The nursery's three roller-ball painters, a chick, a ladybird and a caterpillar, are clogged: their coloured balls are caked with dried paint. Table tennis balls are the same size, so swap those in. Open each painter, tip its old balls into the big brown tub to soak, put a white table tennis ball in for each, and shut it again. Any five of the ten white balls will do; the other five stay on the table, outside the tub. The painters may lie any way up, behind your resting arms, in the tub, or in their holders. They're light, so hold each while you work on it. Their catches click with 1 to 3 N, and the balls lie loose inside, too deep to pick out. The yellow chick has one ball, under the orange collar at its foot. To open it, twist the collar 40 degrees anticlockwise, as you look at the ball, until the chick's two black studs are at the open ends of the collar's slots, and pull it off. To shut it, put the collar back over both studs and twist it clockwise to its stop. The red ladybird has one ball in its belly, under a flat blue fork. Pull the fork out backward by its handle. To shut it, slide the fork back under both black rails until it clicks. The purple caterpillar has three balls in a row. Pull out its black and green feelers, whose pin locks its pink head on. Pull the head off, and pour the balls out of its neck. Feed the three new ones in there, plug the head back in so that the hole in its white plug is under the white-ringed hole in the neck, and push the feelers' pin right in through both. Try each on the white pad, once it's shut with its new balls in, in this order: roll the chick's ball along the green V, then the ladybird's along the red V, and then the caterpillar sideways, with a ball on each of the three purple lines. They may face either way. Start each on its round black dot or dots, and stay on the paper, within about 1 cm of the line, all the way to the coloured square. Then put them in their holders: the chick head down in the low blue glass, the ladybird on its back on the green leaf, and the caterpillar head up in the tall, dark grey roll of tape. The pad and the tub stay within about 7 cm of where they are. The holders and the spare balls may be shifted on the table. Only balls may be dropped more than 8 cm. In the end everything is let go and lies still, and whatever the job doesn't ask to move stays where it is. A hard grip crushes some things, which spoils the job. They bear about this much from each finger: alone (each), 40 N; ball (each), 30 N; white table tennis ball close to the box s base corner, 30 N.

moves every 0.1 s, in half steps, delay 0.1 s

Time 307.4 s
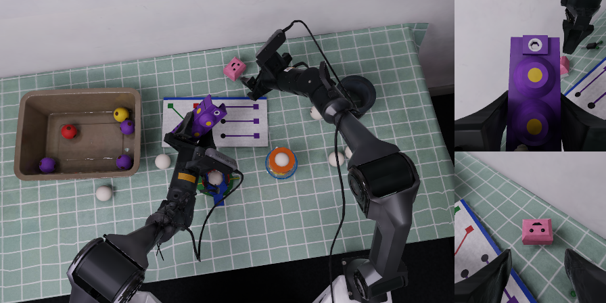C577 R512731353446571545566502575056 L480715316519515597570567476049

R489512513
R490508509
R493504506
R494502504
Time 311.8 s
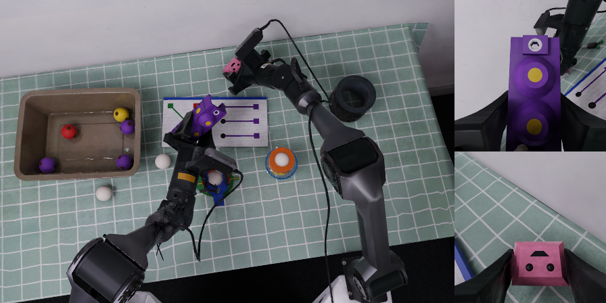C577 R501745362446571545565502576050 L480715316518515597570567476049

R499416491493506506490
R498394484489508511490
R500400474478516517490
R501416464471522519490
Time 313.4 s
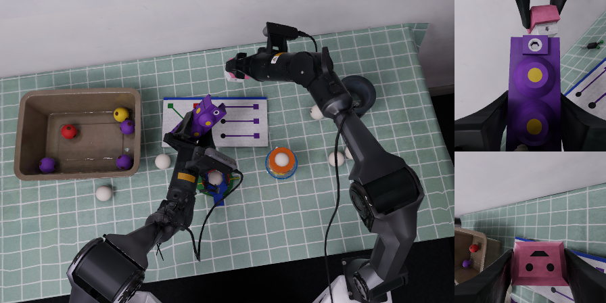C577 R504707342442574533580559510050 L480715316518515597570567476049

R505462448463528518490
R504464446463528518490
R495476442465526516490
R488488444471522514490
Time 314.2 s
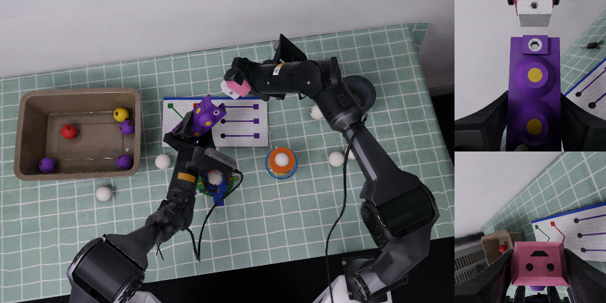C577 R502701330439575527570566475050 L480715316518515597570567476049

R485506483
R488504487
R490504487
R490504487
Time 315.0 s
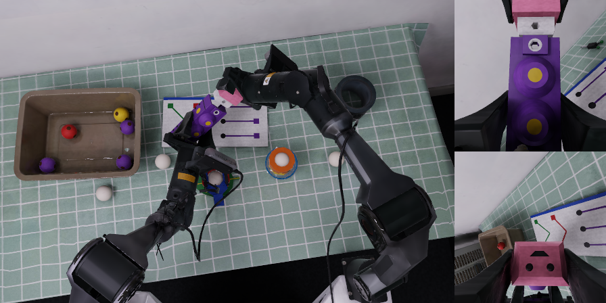C577 R498704327439575527570566474050 L480715316518515597570567476049

R500496496
R500496496
R501496496
R501496496
hold
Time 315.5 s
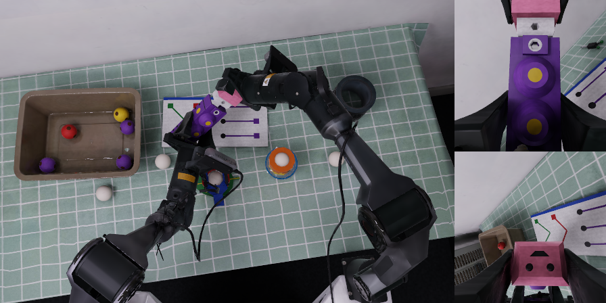C577 R498704327439575527570567474050 L480715316518515597570567476049

hold
hold
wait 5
R500502500499498502490
hold
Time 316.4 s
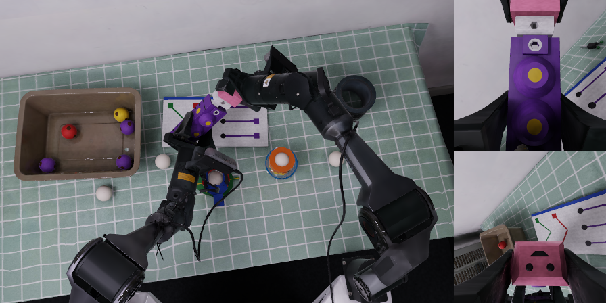C577 R497704326438574526570567474050 L480715316518515597570567476049

R498502499
R499504497
R499506497
R497506497
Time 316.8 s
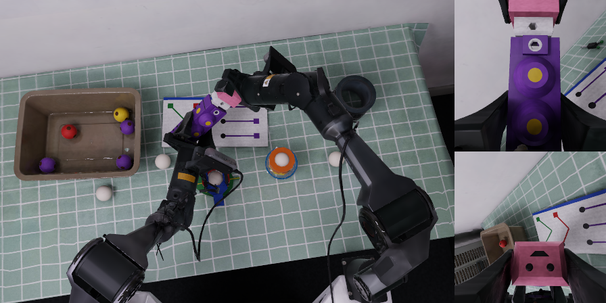C577 R497704326438574526569567474050 L480715316518515597570567476049

R494506498
R493504497
R493504497
R490508494
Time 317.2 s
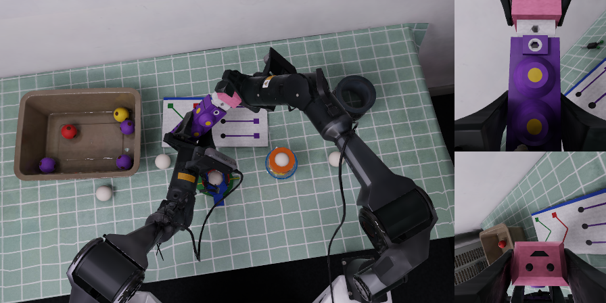C577 R497705326438574526569567474050 L480715316518515597570567476049

R488510493
R490508494
R488508493
R488510491
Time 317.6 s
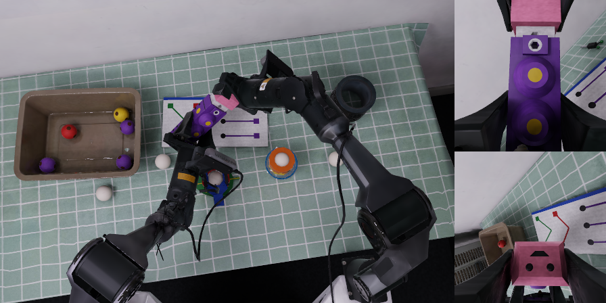C577 R495706325438574526569567475050 L480715316518515597570567476049

R490508492
R488508493
R488510491
R490508494
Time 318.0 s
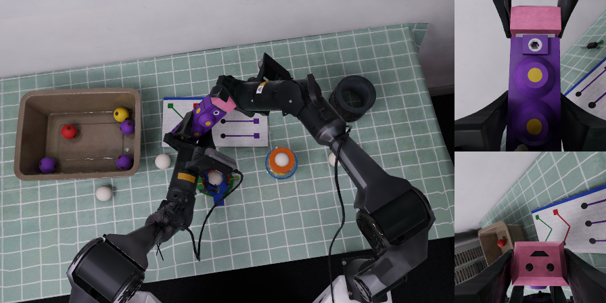C577 R494707324438574526569567475050 L480715316518515597570567476049

R493506495
R495504496
R497504497
R496502499
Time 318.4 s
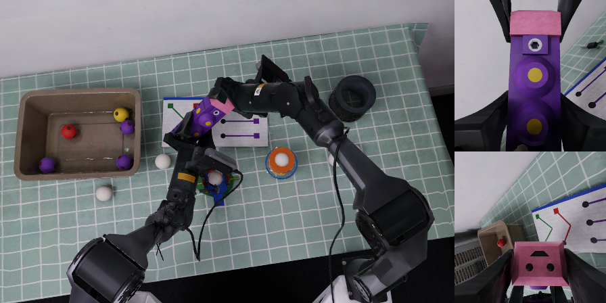C577 R493707324438574527569567475050 L480715316518515597570567476049

R497502497
R497502497
R497502497
hold
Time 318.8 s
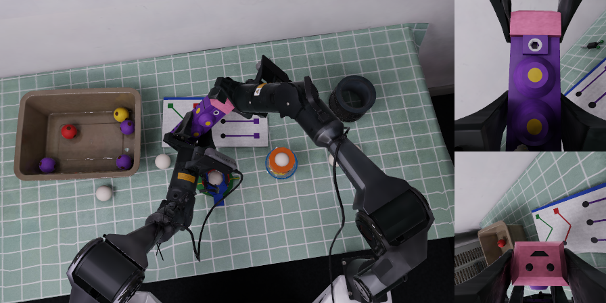C577 R493707324438574527569568474050 L480715316518515597570567477049

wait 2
R500502500500500500517
R500500500500500500517
R502500501500500500511
R505500504
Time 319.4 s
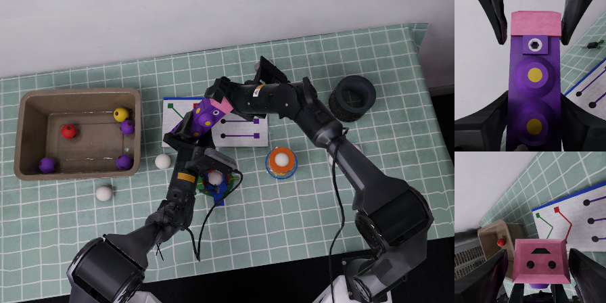C577 R492707323438574526569567474065 L480715316518515597570567477049

R522480498
R537462493
R549448485
R557442486
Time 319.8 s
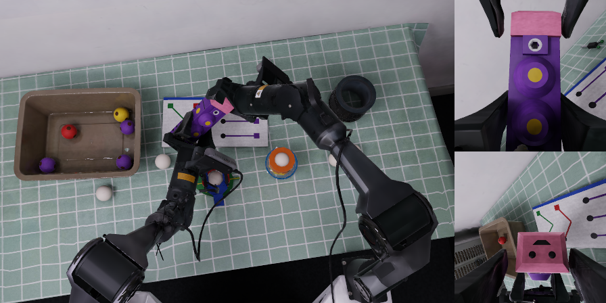C577 R495703321437573526569568475065 L480715316518515597570567477049

R569464500506498490500
R577484511514494482500
R578518531520490471500
R575542543525486465500
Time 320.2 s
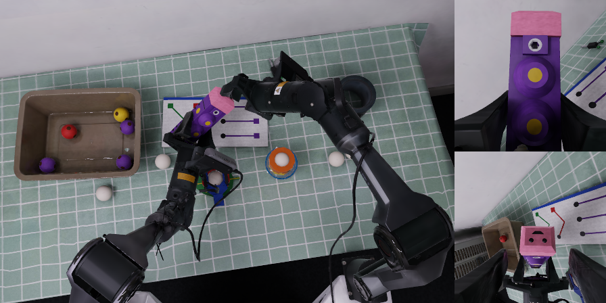C577 R504698322440575529573566480065 L480715316518515597570567477049

R553536534519490475500
R548546541519488473500
R552556549522488472500
R542544540518490477500
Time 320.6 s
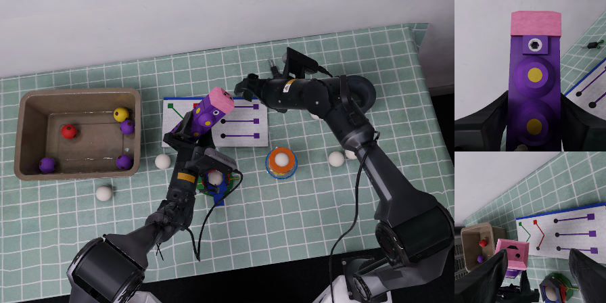C577 R511704326449579533582556493065 L480715316518515597570567477049

R549550545519490473500
R553552551523488470500
R543542543518490477500
R549548545519490473500
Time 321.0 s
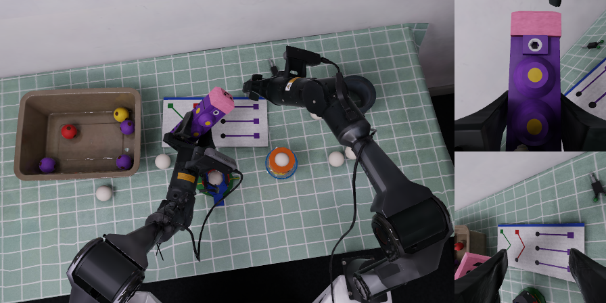C577 R517711332457582537589545504066 L480715316518515597570567477049

R554552549520488471500
R546540542518492477500
R551546544519490473500
R555550550523488470500
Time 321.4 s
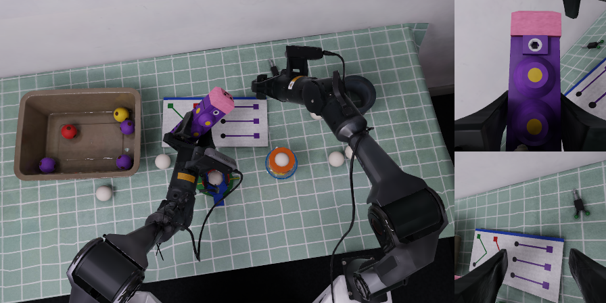C577 R523718337464583542593534513066 L480715316518515597570567477049

R546540542519490475500
R547546544519488473500
R550552548522486472500
R542540540518490477500
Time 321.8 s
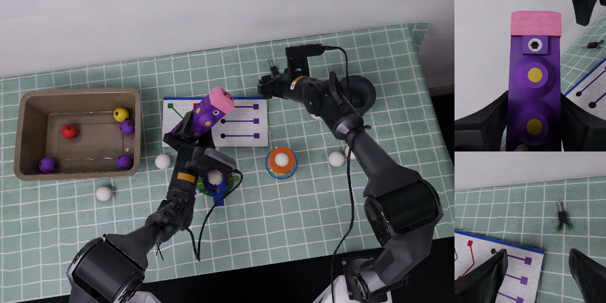C577 R528725343472583548595519524066 L480715316518515597570567477049

R537546543515490478500
R532548545514490480500
R529548546514490482500
R526536538512492485500
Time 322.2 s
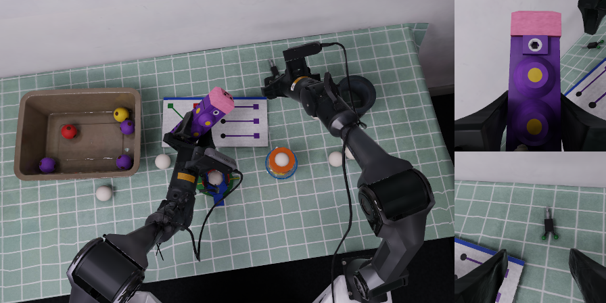C577 R532734348477582552595507530066 L480715316518515597570567477049

R516526535510496491500
R510520534507498494500
R508518533505500498500
R507512531
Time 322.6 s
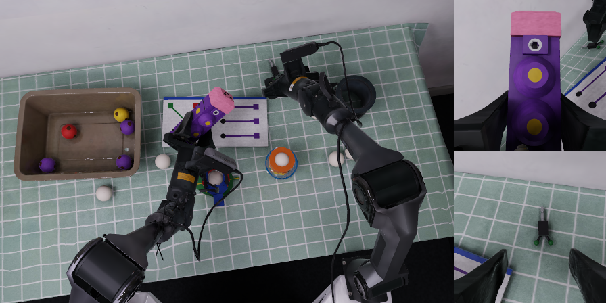C577 R532739351479582553594503533066 L480715316518515597570567477049

R508508529
R509506527
R509508527
R509508527
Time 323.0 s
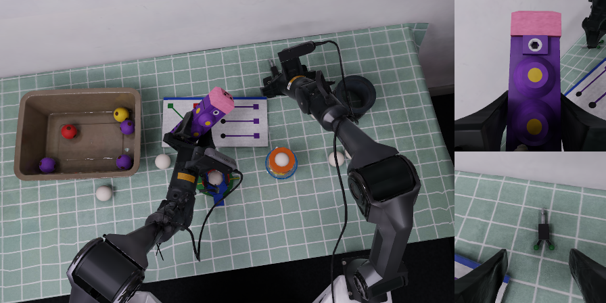C577 R532741353479582553594503533066 L480715316518515597570567477049

R509504525
R511500522
R512496520
R512494518
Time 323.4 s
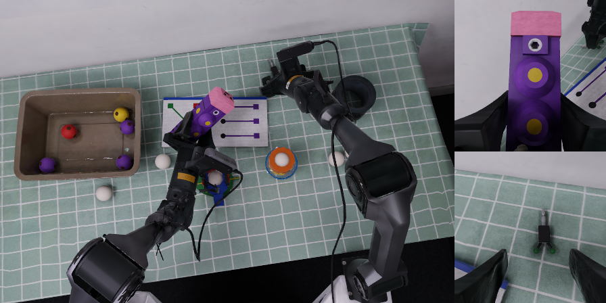C577 R532743353479582553594503533066 L480715316518515597570567477049

R512494518
R512494518
R509494514
R505496509
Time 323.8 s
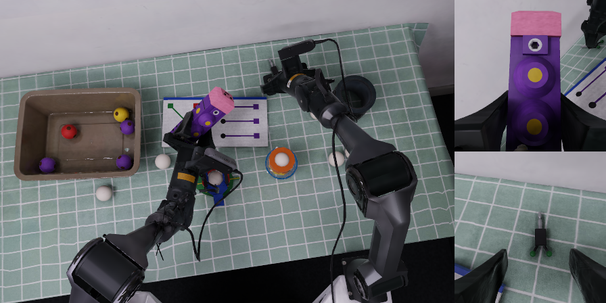C577 R533742355479581554595502533066 L480715316518515597570567477049

R501498503
hold
hold
hold
R497512507501498498490
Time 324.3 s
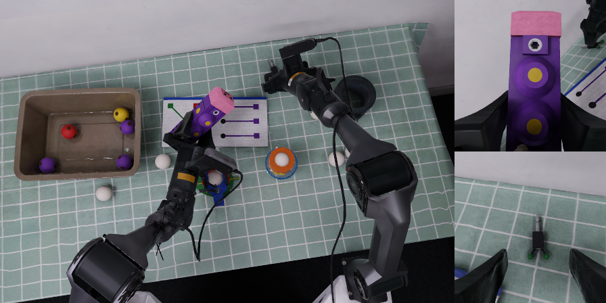C577 R533742356479581555595502532066 L480715316518515597570567477049

R492522514501498498490
R491528518501498498481
R491526516500498500481
R492520514500500500488
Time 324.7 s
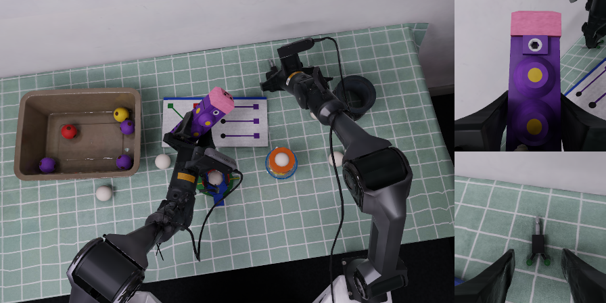C577 R532746358479581554594502533040 L480715316518515597570567477049

R494510510
R494508509
R494508509
R494512510
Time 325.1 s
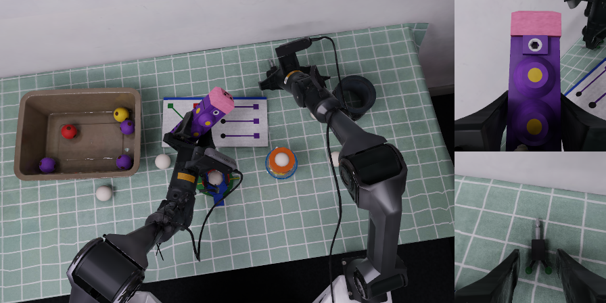C577 R532748360479581555594502533037 L480715316518515597570567477049

R492514510
R493512508
R494506504
R495500502
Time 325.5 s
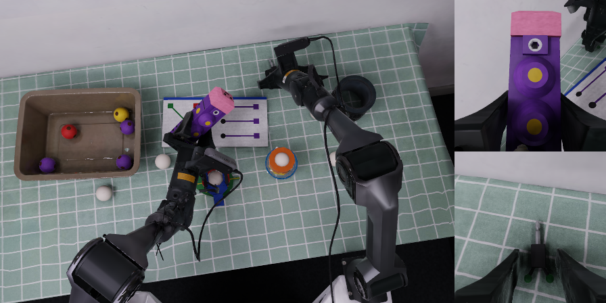C577 R531751361479581554595502533037 L480715316518515597570567477049

R496498500
R496498500
R496498499
R496498499
hold
R498500499500500500490
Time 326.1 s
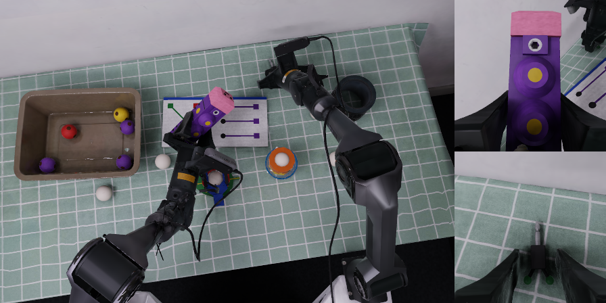C577 R531751362480581555595502533037 L480715316518515597570567477049

R500500500500500500490
R502500501500500500481
R500500500500500500482
R500500500500500500486
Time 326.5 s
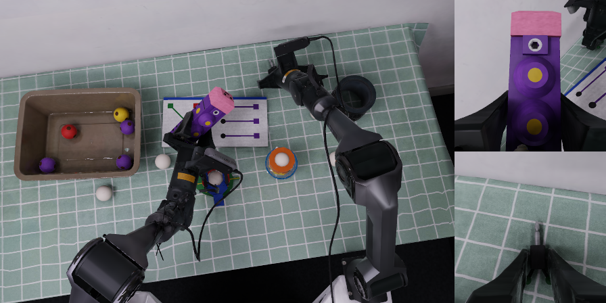C577 R531751362480581555595502532015 L480715316518515597570567477049

R500500500500500500488
R500500500500500500493
R500500500500500500493
R500472500500500500493
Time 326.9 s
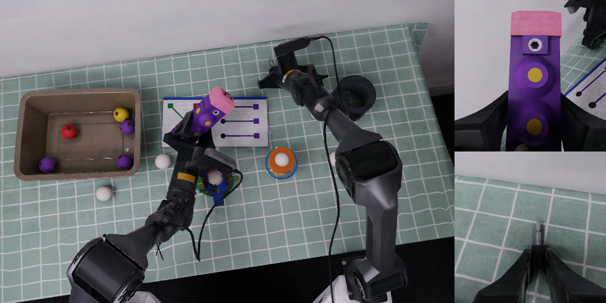C577 R531751362480581555595502532015 L480715316518515597570567477049

R501444498
R500416478498504506490
R499394459496508511490
R497396426489514522490
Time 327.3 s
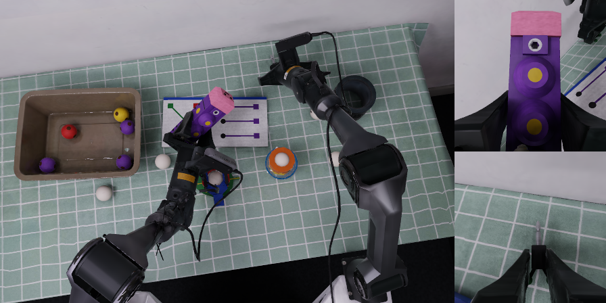C577 R532739361479580556595503532015 L480715316518515597570567477049

R496410395482518529490
R494428375476520533490
R492436368475522535490
R489446382477520532490
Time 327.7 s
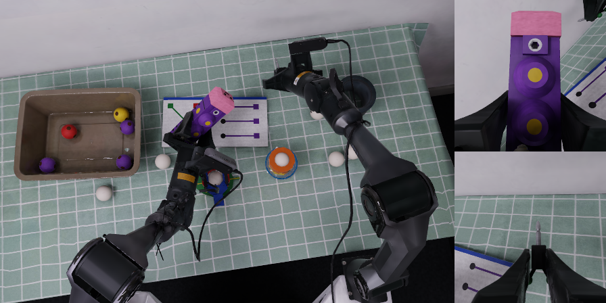C577 R531724344471580552596521520015 L480715316518515597570567477049

R489454397480516529490
R490460406481514527490
R493474431486510520490
R484462421481512525490
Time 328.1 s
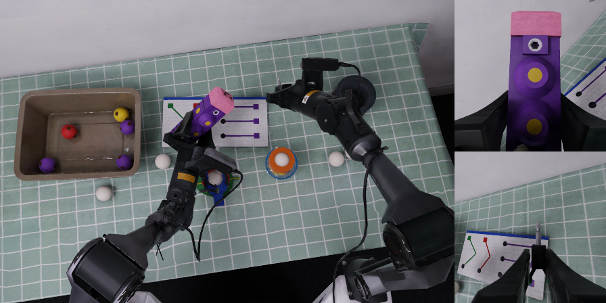C577 R529715330464579550593536510015 L480715316518515597570567477049

R476446404477514532490
R459430393471514540490
R444422396468512543490
R436438412466506536490
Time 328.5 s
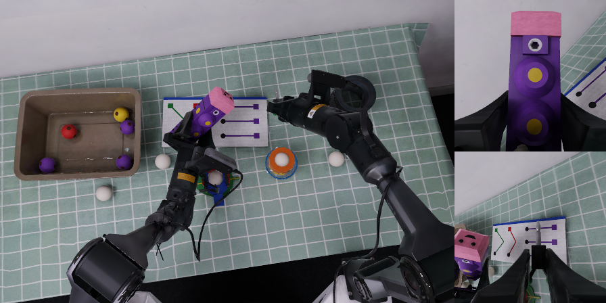C577 R524704317453576545585553497015 L480715316518515597570567477049

R433452426467500530490
R432458438468498526490
R428468443470496522490
R423478446468496522490
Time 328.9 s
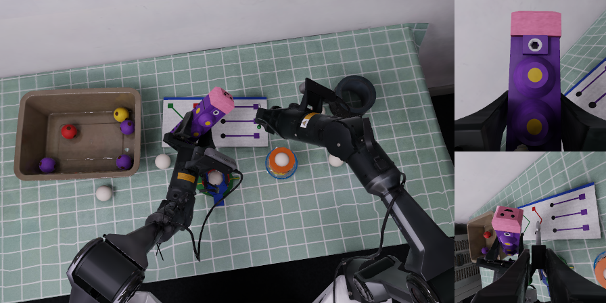C577 R513696307442574534576564487015 L480715316518515597570567477049

R423488450467494519490
R423506461466494515490
R429514472468494511490
R438518477471494508490
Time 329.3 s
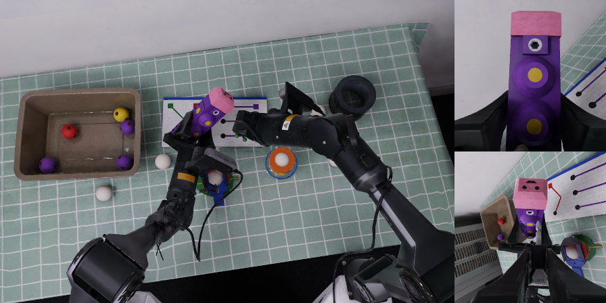C577 R500695302435573521570568479015 L480715316518515597570567477049

R460514482479494504490
R474514494486496503490
R483514504490496503490
R487516510493498501490
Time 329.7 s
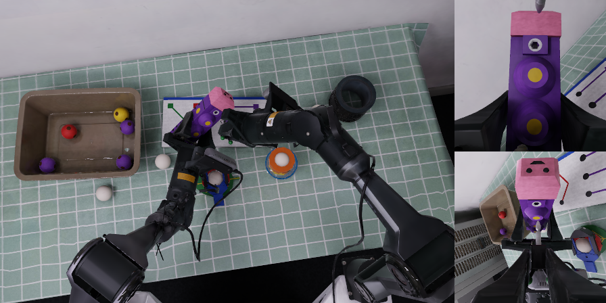C577 R495697302434573515569568475015 L480715316518515597570567477049

R491512507495496502490
R493510506
R494508509
R496510509
